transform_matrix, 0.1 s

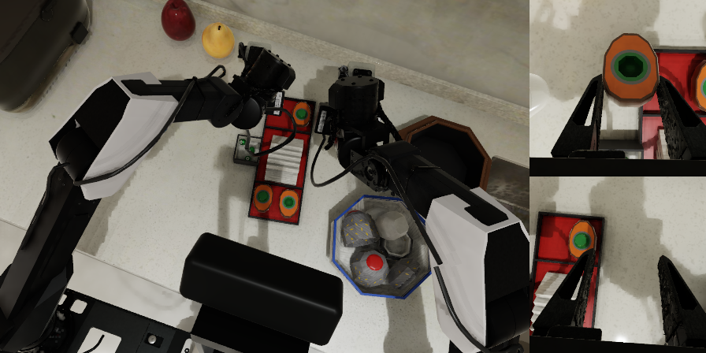R 498 -39 143, 67 16 -72, 18 -98 -5, 48. L 511 129 82, 59 10 -80, 16 -99 0, 40. Camera 156 0 781, 27 8 -96, 32 -95 1
right matrix: 0.717 0.177 0.674 0.498 0.091 -0.983 0.161 -0.039 0.691 -0.055 -0.721 0.143; gripper: 0.048
left matrix: 0.793 0.161 0.588 0.511 0.129 -0.987 0.097 0.129 0.596 -0.001 -0.803 0.082; gripper: 0.040

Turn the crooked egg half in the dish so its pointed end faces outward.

right matrix: 0.719 0.179 0.671 0.493 0.098 -0.983 0.158 -0.061 0.688 -0.048 -0.724 0.153; gripper: 0.047
left matrix: 0.793 0.160 0.588 0.513 0.128 -0.987 0.097 0.108 0.595 -0.002 -0.803 0.072; gripper: 0.036
